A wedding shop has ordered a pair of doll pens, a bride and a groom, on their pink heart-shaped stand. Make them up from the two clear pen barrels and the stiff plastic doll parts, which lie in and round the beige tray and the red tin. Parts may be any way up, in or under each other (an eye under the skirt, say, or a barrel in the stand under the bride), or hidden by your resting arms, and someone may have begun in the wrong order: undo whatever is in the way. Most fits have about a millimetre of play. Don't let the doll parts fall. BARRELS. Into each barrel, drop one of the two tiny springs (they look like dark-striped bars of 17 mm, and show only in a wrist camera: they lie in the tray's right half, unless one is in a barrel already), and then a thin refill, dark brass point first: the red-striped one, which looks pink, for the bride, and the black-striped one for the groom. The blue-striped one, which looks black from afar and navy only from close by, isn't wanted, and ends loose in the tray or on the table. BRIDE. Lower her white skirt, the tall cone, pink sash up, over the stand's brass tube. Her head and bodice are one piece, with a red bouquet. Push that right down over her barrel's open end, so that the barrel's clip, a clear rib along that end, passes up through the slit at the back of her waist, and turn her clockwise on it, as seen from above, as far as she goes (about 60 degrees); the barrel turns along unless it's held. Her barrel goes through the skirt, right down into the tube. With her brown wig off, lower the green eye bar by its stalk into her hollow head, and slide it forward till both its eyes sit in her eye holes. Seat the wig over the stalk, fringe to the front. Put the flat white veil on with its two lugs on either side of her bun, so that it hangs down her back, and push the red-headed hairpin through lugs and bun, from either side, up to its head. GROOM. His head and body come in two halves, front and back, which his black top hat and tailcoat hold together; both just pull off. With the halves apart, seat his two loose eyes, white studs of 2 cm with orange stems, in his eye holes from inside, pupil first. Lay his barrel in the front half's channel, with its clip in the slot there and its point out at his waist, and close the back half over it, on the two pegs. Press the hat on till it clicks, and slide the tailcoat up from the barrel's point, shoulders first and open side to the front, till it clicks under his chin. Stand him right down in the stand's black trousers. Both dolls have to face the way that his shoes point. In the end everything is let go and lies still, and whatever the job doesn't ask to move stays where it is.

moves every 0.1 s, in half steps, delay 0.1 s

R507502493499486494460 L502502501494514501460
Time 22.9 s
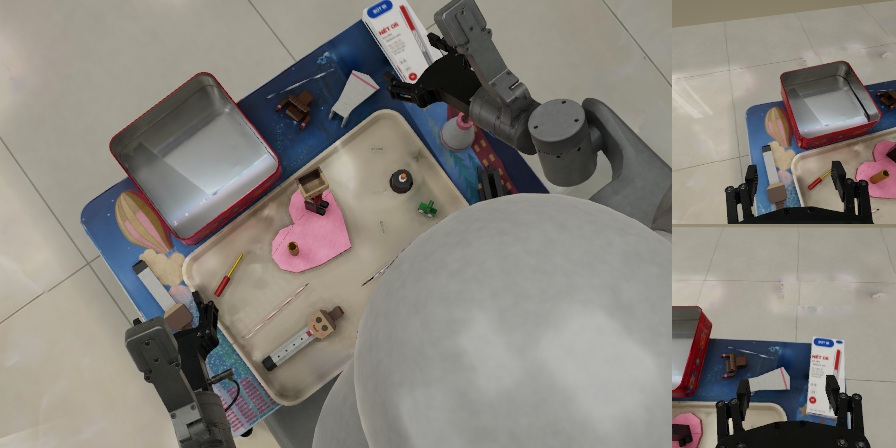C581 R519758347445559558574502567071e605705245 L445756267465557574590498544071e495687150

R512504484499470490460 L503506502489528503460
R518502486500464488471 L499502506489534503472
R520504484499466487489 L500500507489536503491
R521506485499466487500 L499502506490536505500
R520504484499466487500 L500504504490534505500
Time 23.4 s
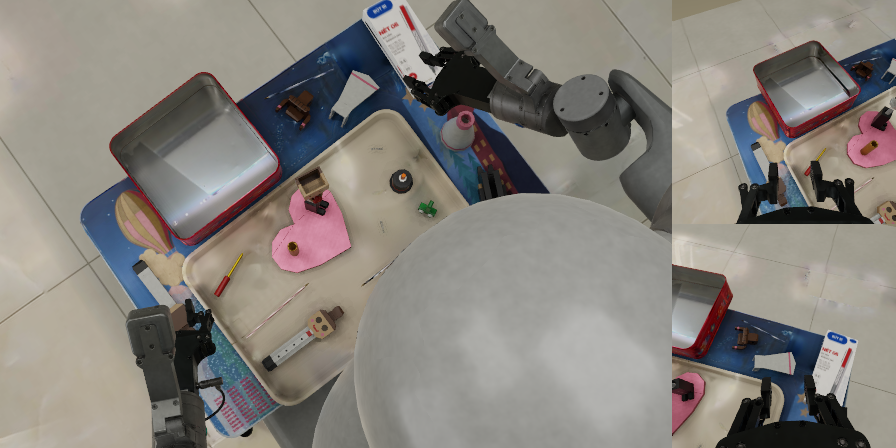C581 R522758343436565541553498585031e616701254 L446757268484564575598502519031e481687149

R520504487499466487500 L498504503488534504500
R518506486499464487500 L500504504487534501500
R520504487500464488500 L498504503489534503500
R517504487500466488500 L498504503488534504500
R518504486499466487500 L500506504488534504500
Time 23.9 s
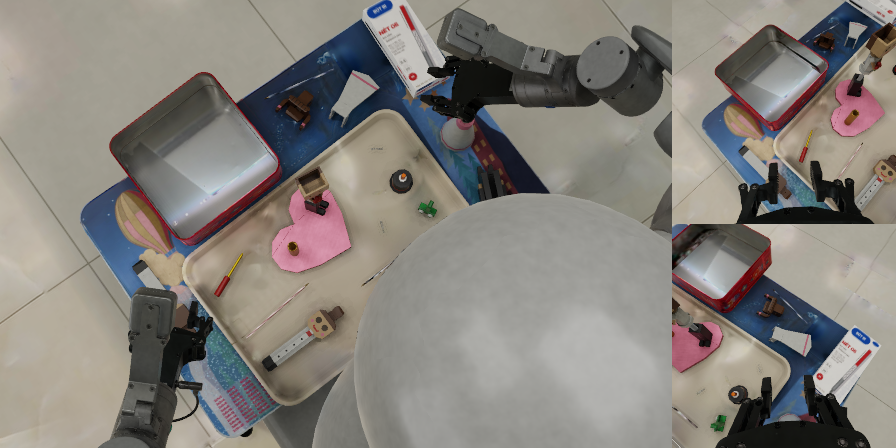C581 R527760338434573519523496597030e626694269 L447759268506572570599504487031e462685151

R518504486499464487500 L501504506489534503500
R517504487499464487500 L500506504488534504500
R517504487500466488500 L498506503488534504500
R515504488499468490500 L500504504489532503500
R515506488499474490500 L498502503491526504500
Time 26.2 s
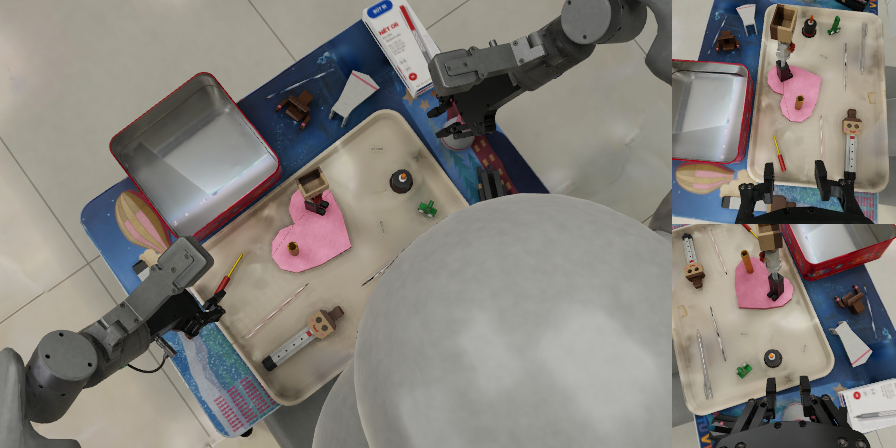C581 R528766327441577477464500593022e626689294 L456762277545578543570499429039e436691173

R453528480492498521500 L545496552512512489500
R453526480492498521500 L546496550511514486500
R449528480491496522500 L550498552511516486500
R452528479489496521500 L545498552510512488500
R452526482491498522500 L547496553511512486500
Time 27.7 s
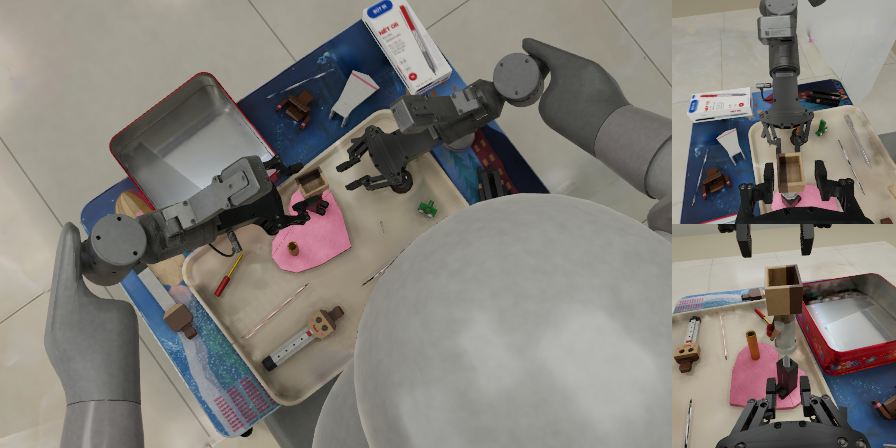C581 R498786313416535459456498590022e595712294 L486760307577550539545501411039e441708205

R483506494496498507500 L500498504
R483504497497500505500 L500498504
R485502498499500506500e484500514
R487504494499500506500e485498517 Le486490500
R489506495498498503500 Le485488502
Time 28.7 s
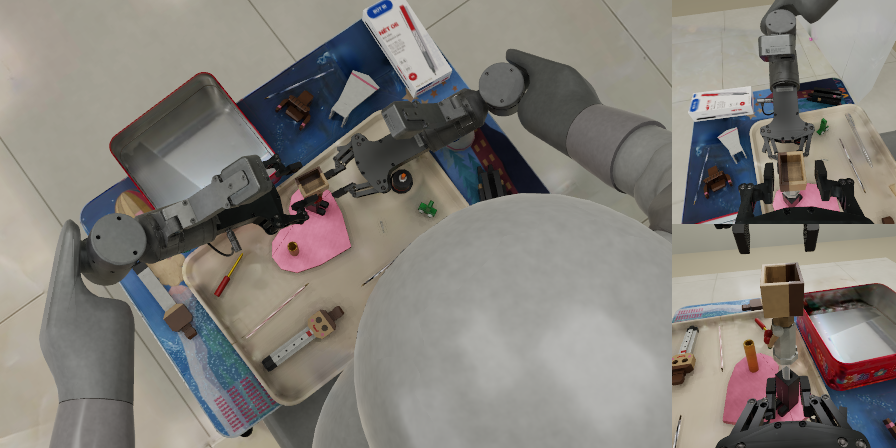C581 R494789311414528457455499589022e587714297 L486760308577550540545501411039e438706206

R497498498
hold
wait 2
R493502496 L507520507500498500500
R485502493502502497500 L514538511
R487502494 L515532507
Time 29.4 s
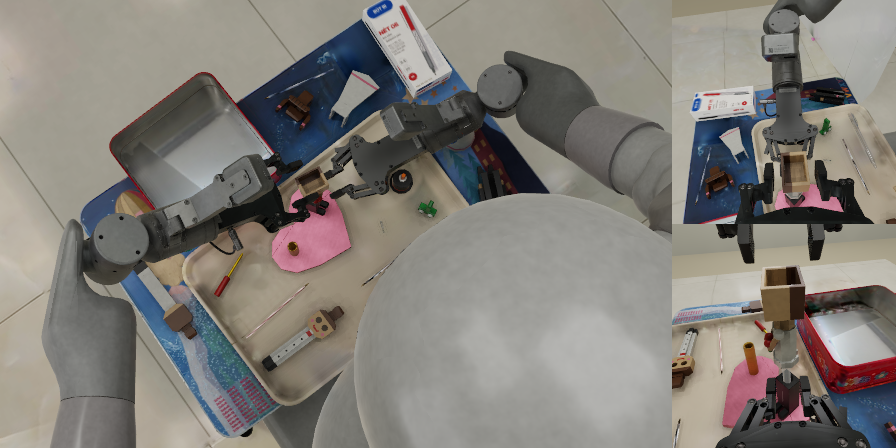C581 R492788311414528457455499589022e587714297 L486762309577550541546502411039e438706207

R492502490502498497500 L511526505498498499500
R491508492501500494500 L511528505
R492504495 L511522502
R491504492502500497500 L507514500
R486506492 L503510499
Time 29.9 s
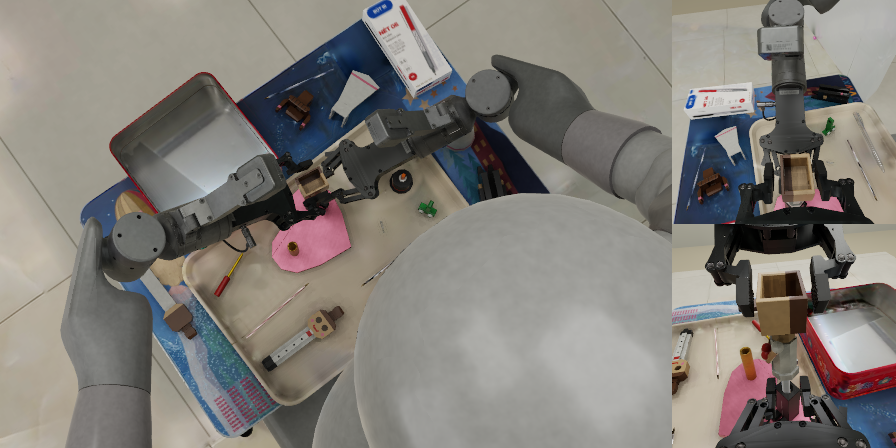C581 R489789309415531458456498590022e587714296 L489768310577549541547502412039e441708209

R489502491 L503508499
R492504495 L503506499499500502493
R490504496 L501504498499500502493
R489504495 L501502498500500500495
R492504497
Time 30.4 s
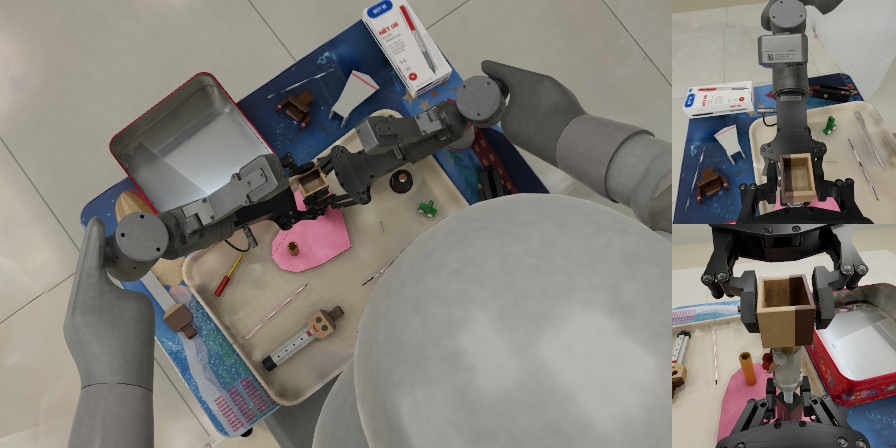C581 R487790307415532458456498590022e586714295 L489769311576550541547502412033e441709210

R494504499 L501502498498500499483
R494502499 L500502500498500499484
R497502498501498498491 L500502500500500500489
R500502500501498498491 L499502497500500500489
R499500502500500500481 L499500497500500500489
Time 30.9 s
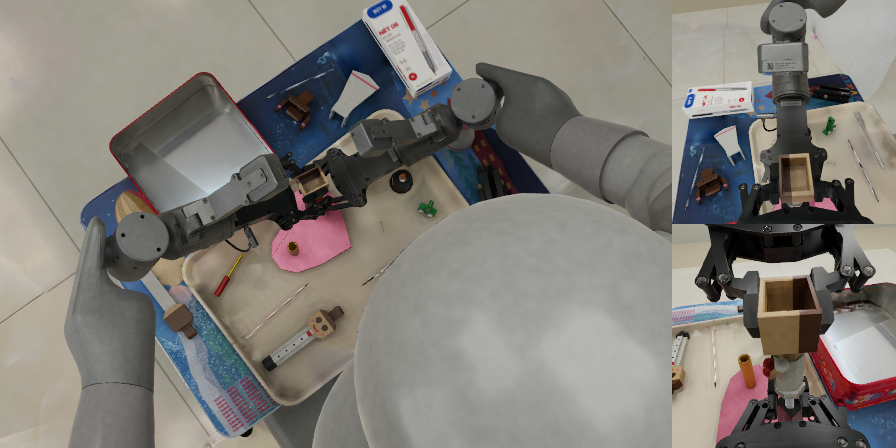C581 R485791307415532458455499589017e585715295 L490769311576550541547502412028e441709209

R500500500500500500485
R500500500500500500493
R500500500500500500493
R500500500500500500493
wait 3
R499500502500514500493 L499500502500484500490
R498500503500530500493 L499500502500466500490
R503500499499534502493 L503500499500462500490
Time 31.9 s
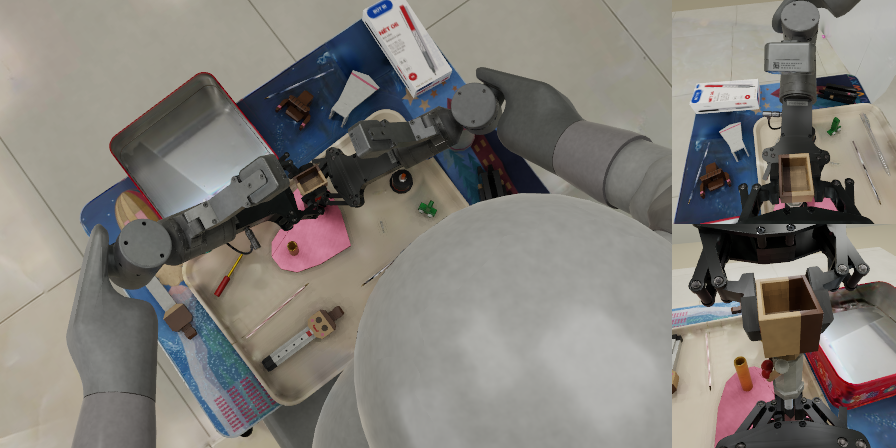C581 R485791307412533464462498592007e587715292 L489769311572550548554502416028e442709206

R506500499499534502493 L505500496499462497490
R504500500498534499493 L504500498499462497490
R503500499498534499493 L502500497501462498490
R503500499499534502493 L502500497501462498490
R503500499499534502493 L502500497500462500490
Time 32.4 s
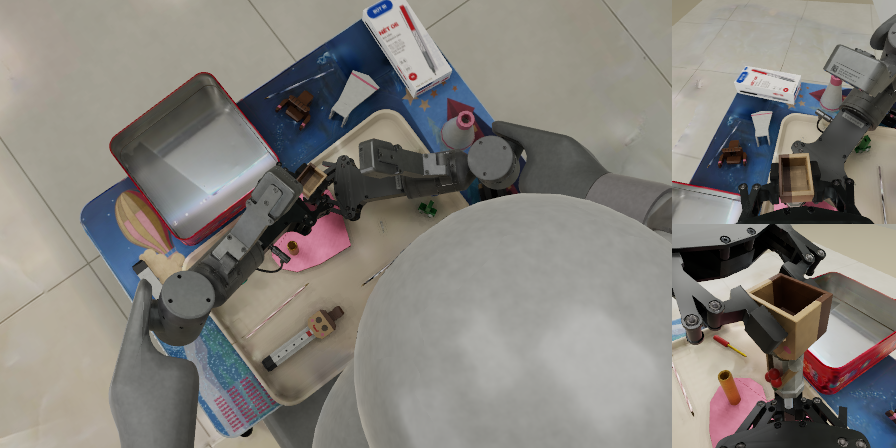C581 R485791308406532493492498600007e596715279 L488769311551549570580502441028e450710191

R503500499497536501493 L503500499500462500490
R503500499497536501493 L503500499499462497490
R503500502497534501493 L501500498499462497490
R503500502499534502493 L501500498501462498490
R503500502500536500493 L501502498501460498490
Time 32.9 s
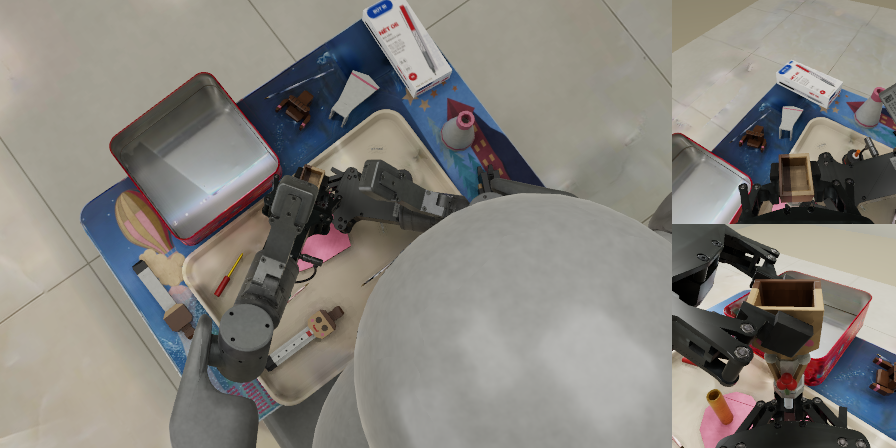C581 R485791309408531522523499597008e597715265 L488769312524549584596502472028e463712181

R503500502498536499493 L500502500499460497490
R502500501497520501493 L500500500499462497490
R502500501499506502493 L501500498498462499490
L503500499498476499490e555502499
L503502499501492498490e524500499
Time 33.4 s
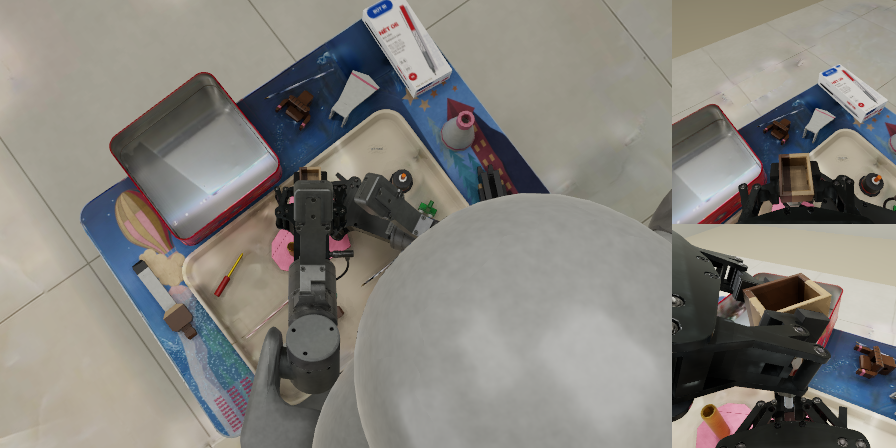C581 R485790309413531539541500591007e594714257 L487769311495549587600502505028e479714179

hold
hold
hold
L502500501498508499490
L503500499498518499490
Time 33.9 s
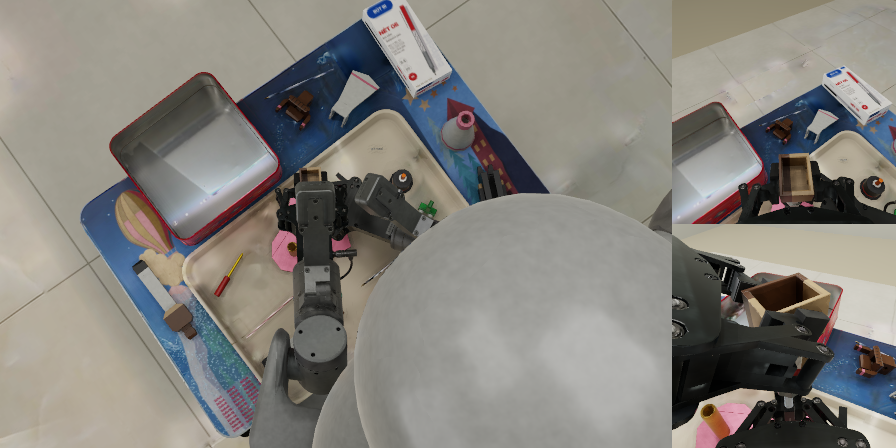C581 R485791309413531539541500591007e594714257 L487769311494549587600501506028e481714178

L502492501500512500490
L500484500
L502478501
L499476502
L499474502
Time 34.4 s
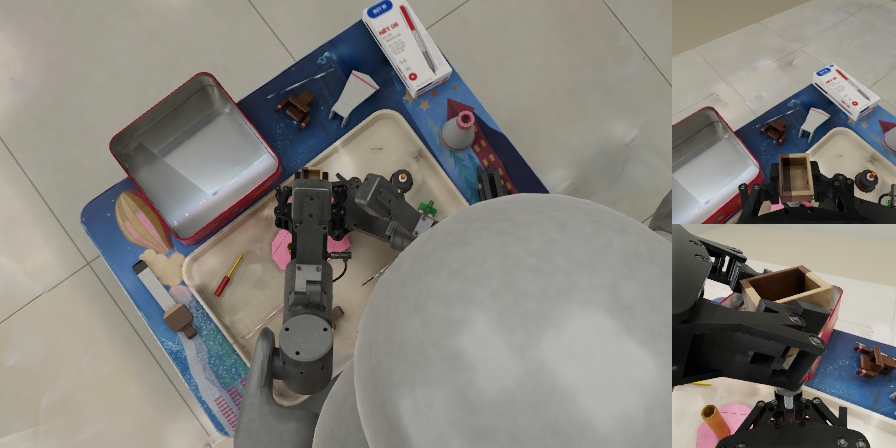C581 R485790309413531539541500591007e594714257 L488767311500550587600501500028e478713178

L501474503
L501474503
L501472503
L501472503
L499472502
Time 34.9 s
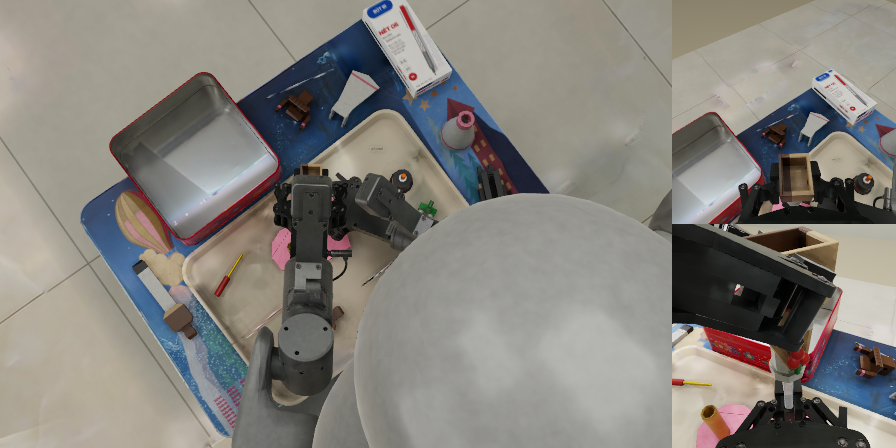C581 R485790309413531539541500591007e594714257 L488762311499550587600502500028e478713177

L501472503
L501474503
L499474502
L499472502
L498474503
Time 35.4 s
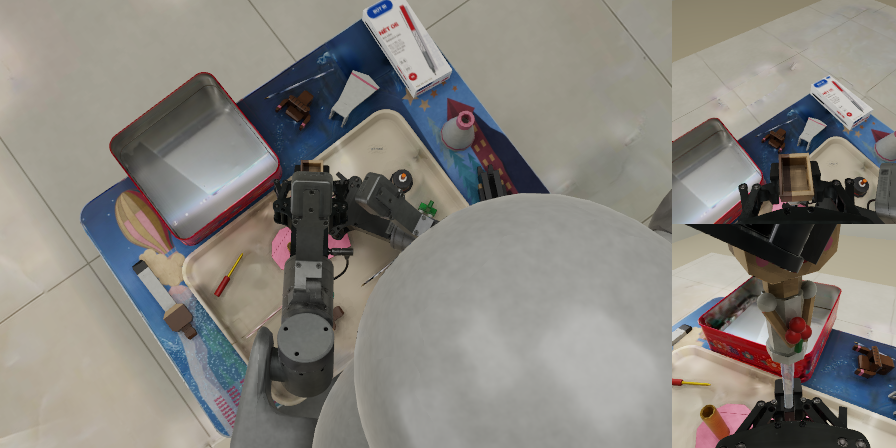C581 R485790309413531539541500591007e594714257 L488757311500550587600501500028e478712176

L496474502
L496482502
L496492502
L496496502
L496496502
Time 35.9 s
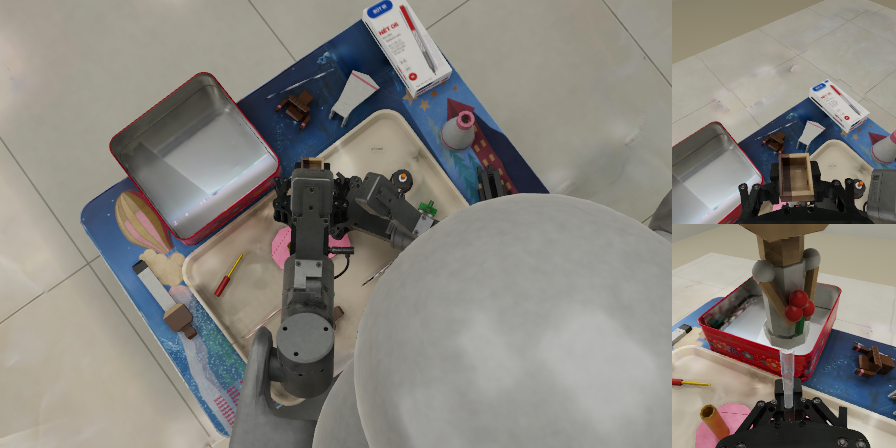C581 R485790309413531539541500591007e594714257 L488754311500550587600501499028e478712175

L496496502
L496496502
L496496502
L499496502
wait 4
R501500498500500500514
R501500498500500500513
R498500499500500500511
hold
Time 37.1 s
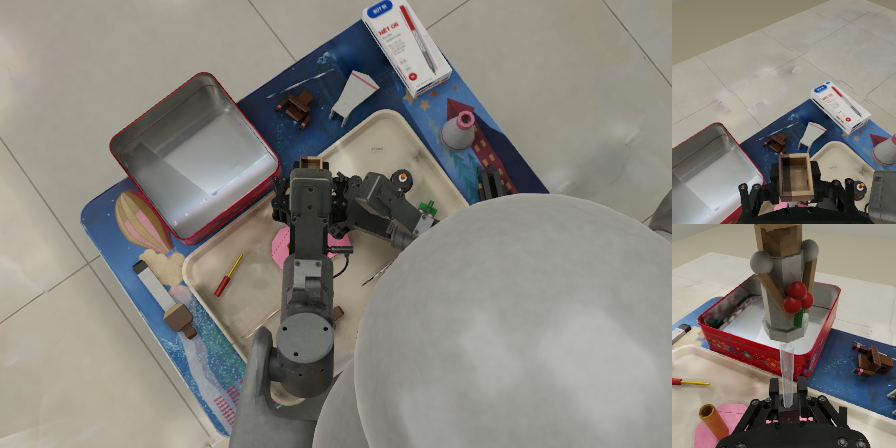C581 R485791309414531539541500591017e594714257 L488753311499549587600501500028e478712175

hold
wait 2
R511494493501500503500
R522490488502500504500
R527494486502500504500
R518496495
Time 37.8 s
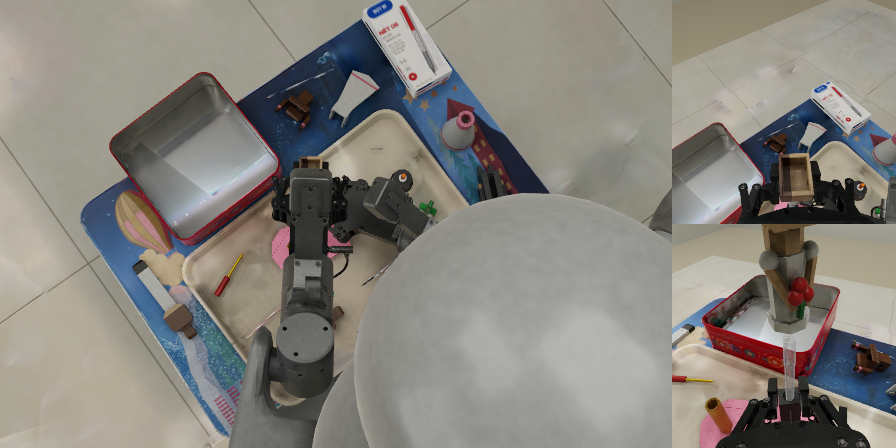C581 R488789308413529540541500591019e596713256 L488753311499549587600501500028e478712175

R515498495502500501500
R517496496502500504500
R518498495e515496510
R518500495e517496511
R513496491502498501500
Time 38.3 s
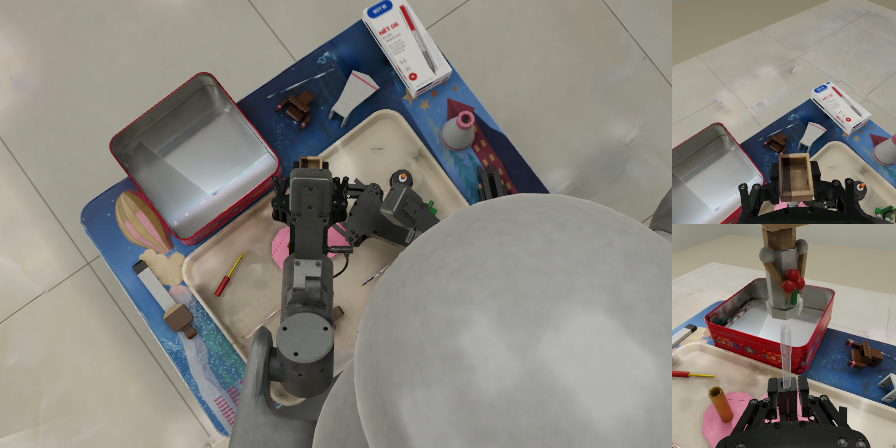C581 R492789307412527540542499591019e599712256 L488753311499549587600501500028e478712175

R511494493502500504500
R509498496
R505502496
hold
hold
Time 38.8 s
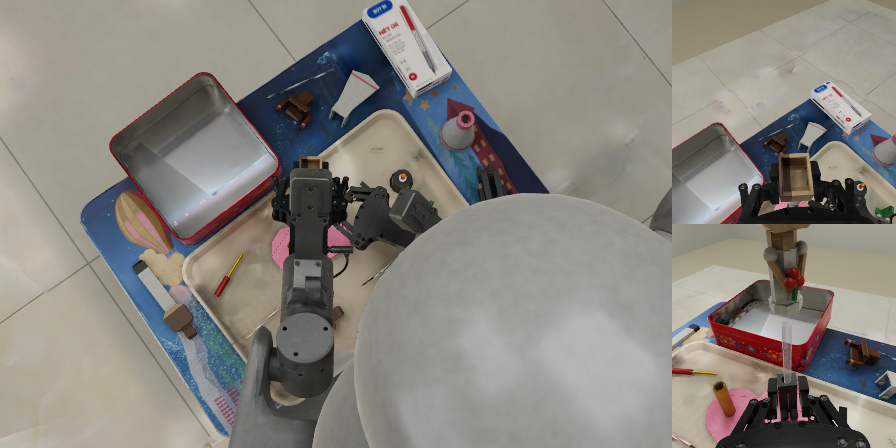C581 R493788306412525541542499591019e600712256 L488753311499549587600501500028e477712175

hold
L472500487
L446500473
L436504467
L440514467
L440524467
L445532468
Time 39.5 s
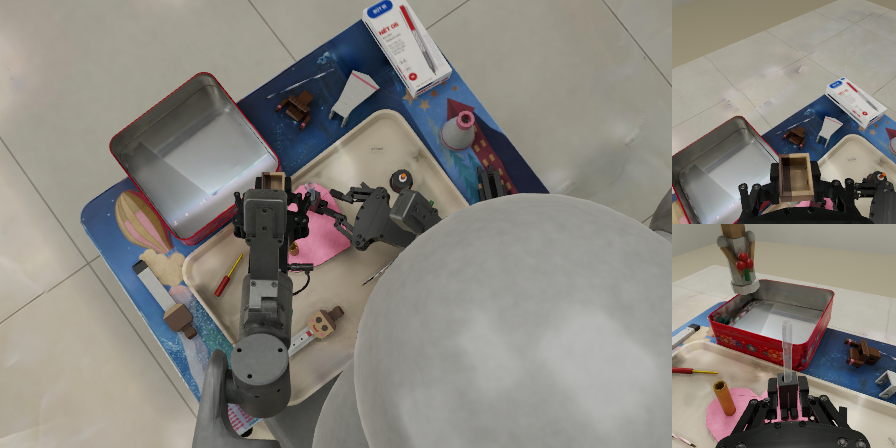C581 R493788305412525540542499591019e600711256 L475754306499548588600501500028e471708170

L463550477496500500490
L477568483
L484572488
L488572490
L493574493
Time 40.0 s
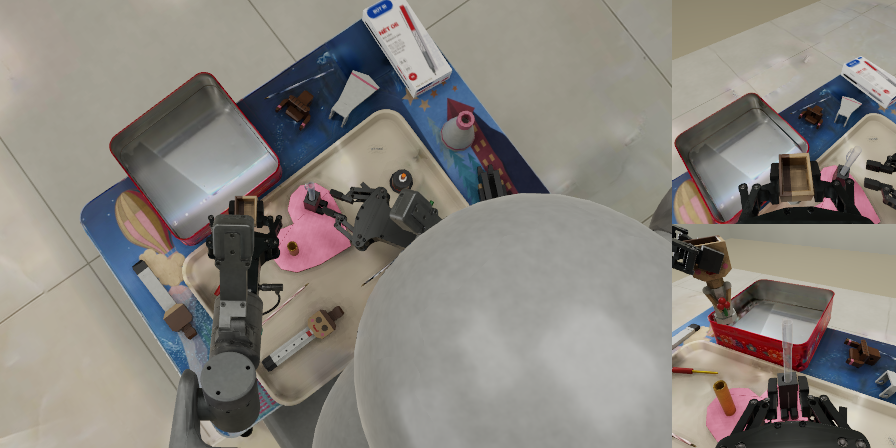C581 R493788305412525540542499591019e600711256 L467767301499549587600501501028e468707169

L495574492
L495568492
L497560493
L496548495497502498490
L498538496
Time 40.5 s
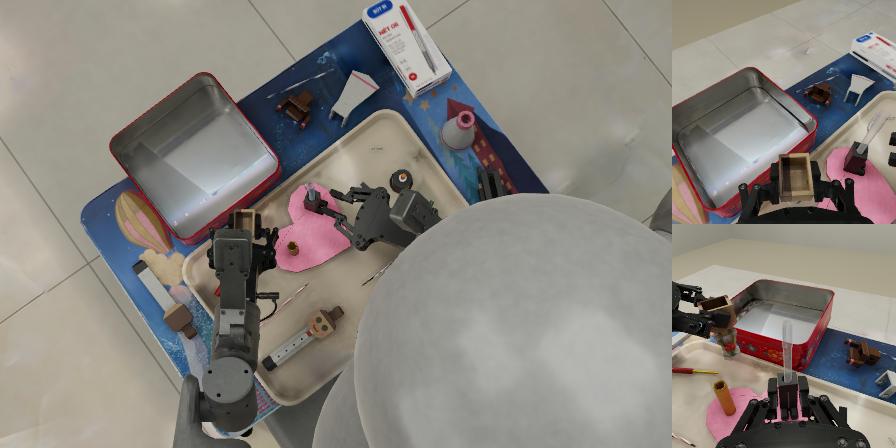C581 R493788305412525540542499591019e600711256 L465783300499550587600501501028e469710174

L498530499
L502526497
L502520497
L502518497
L503516499
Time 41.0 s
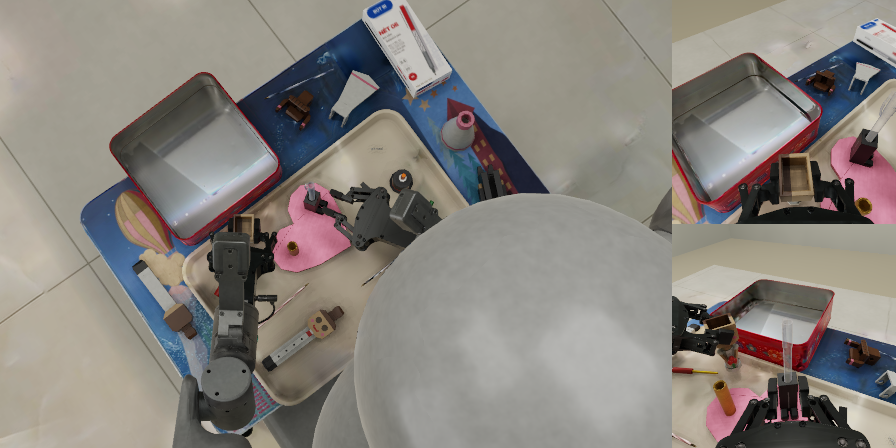C581 R493788305412525540542499591019e600711256 L464790299499551586600501501028e469712177

L504514498
L504514498
L504516498
L503512499
L506506499
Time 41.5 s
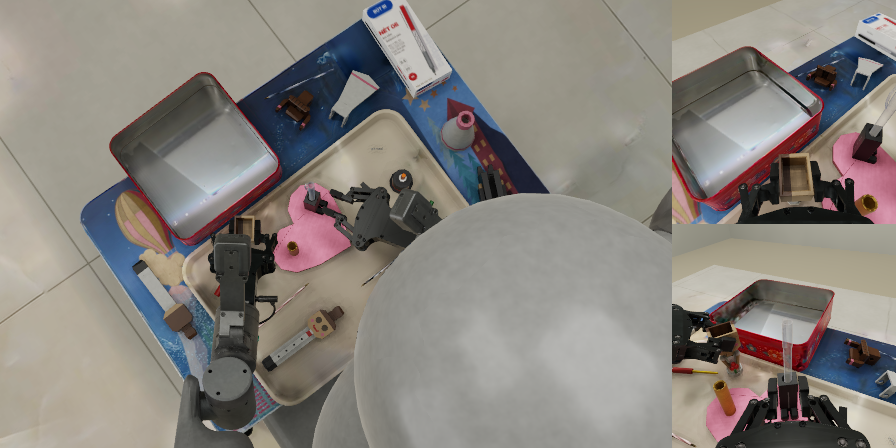C581 R493788305412525540542499591019e600711256 L464793299499551586600501501028e470713178

L506502499
L504502498
L504502498
L504502498
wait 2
L501502498500500500514
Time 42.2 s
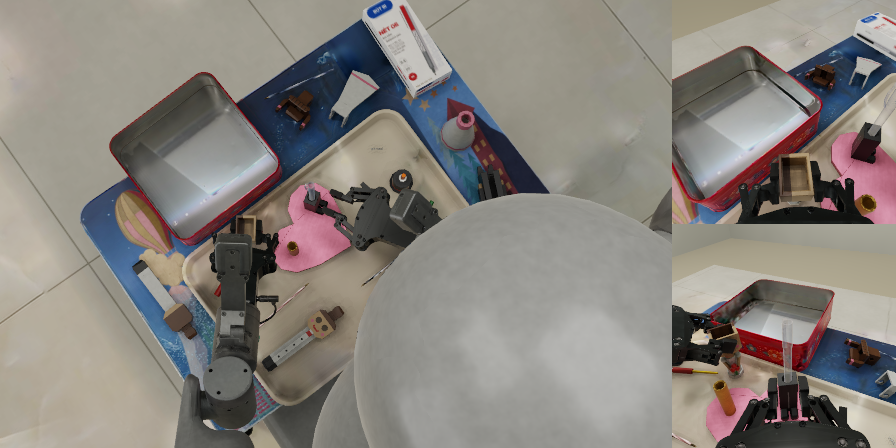C581 R493788305412525540542499591019e600711256 L464793299500551586600501500028e470713178

L499502497500500500513
L500502500500500500510
hold
hold
hold
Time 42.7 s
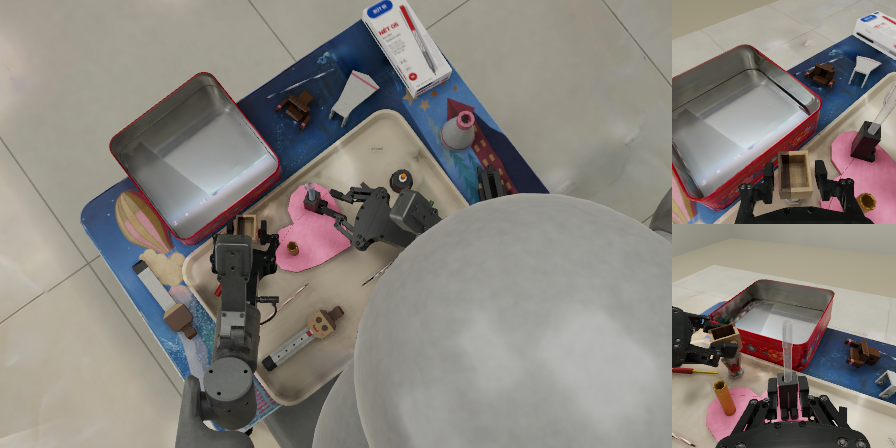C581 R493788305412525540542499591019e600711256 L464793299500551586600500500040e470712178

hold
L499482490
L500462481
L497456475
L494456475
L492474486
L493490496
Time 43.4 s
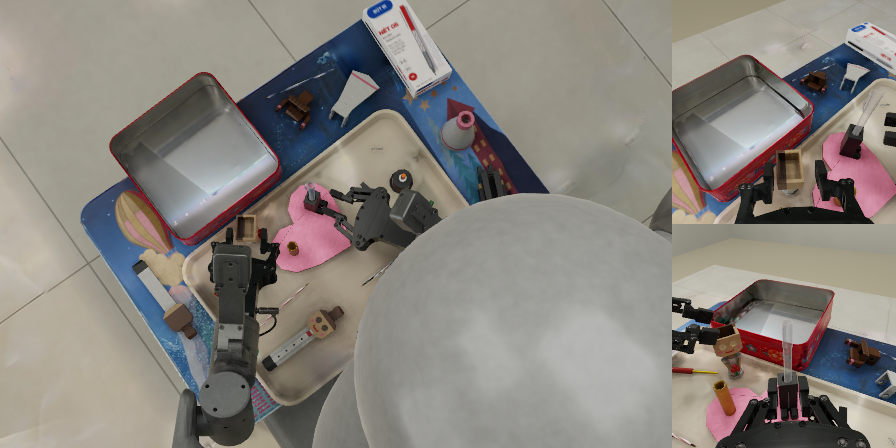C581 R493788305412525540542499591019e600711256 L465785295501550586600500499040e469709171

L494498499
L494498499
L494498499
L493498500
L496500500
hold
